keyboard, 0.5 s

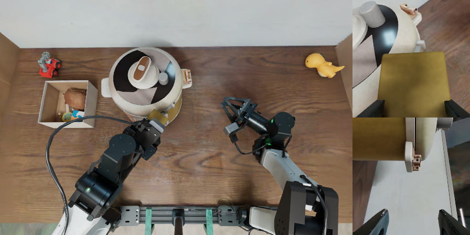R 166 644 238, -79 4 61, -2 -100 4, 46. L -81 587 140, 38 54 75, 78 26 -58, 46. Camera 858, -1 96 27, 100 1 0

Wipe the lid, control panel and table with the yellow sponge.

L> a31 f41 s19 k10 e5 l4 x10
